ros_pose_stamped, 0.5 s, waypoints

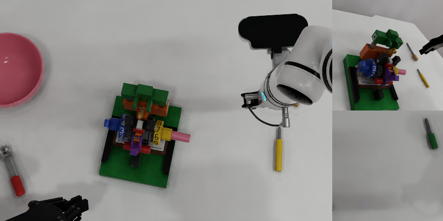R 394 -189 99, 19 -2 -98, -3 -100 2, 27. L 233 133 172, 37 -77 -53, -48 -64 60, 12. Camera 102 9 1035, 30 -3 -95, -9 -100 0
right_pose: {position: {x: 0.3943, y: -0.1894, z: 0.0989}, orientation: {x: 0.995, y: -0.014, z: 0.097, w: 0.010}}
right_gripper: {position: 0.0265}
left_pose: {position: {x: 0.2326, y: 0.1333, z: 0.1720}, orientation: {x: 0.861, y: -0.151, z: 0.283, w: 0.395}}
left_gripper: {position: 0.0116}

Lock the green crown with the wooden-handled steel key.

right_pose: {position: {x: 0.3894, y: -0.2636, z: 0.0654}, orientation: {x: 0.982, y: -0.157, z: 0.103, w: 0.023}}
right_gripper: {position: 0.0250}
left_gripper: {position: 0.0104}
